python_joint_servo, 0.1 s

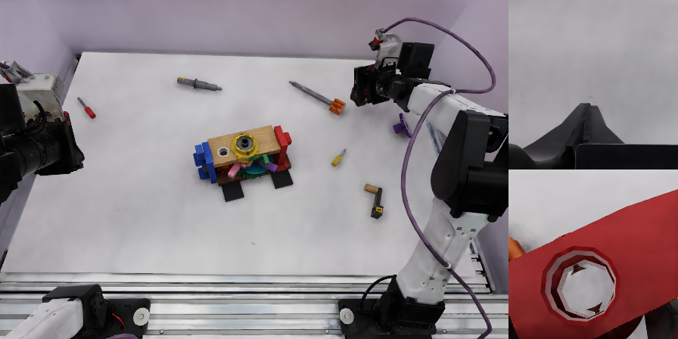R joints -7 124 92 -7 -16 -18, 573 -333 81, 77 19 -61, 29 -95 7, 62. L joints 3 60 60 -46 -2 -1, 278 325 216, 70 7 -71, 9 -100 0, 0. Camera -2 3 704, 46 -3 -89, 0 -100 3
right.servo_j([-0.115, 2.170, 1.603, -0.122, -0.279, -0.308])
right.gripper.move(0.062)
left.servo_j([0.049, 1.044, 1.055, -0.804, -0.029, -0.025])
left.gripper.move(0.000)

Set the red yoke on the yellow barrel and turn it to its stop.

right.servo_j([-0.095, 2.025, 1.498, -0.238, -0.399, -0.443])
right.gripper.move(0.021)
